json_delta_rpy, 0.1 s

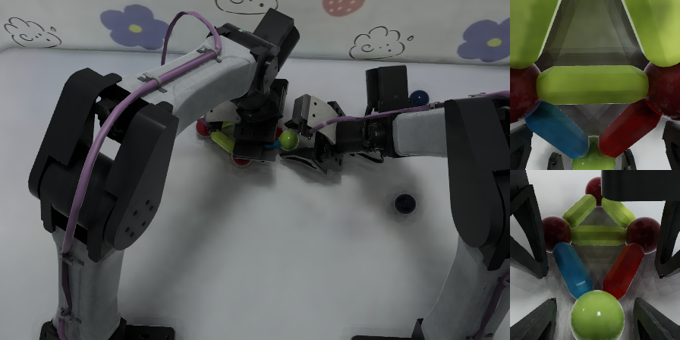R 348 -36 25, 11 87 -48, 99 -12 0, 53. L 358 3 27, -1 -18 -98, 99 -13 2, 90. Camera 48 1 721, 33 3 -94, 4 -100 -2

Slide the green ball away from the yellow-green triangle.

{"right": {"rotation": {"roll": 0.1, "pitch": -0.1, "yaw": 0.0}, "grip": 0.58}, "left": {"position": {"x": -0.4, "y": 0.4, "z": 0.0}}}
